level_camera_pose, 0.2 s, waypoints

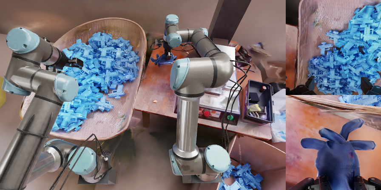R 150 867 877, 0 100 0, -8 0 100, 39. L -353 573 533, 2 88 47, -100 2 1, 87. Camera 1461, -2 84 54, 100 3 0
R538717469500600500492500600039 L412643383502588547400502501087

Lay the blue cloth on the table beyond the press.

R540736479500600500490500600000
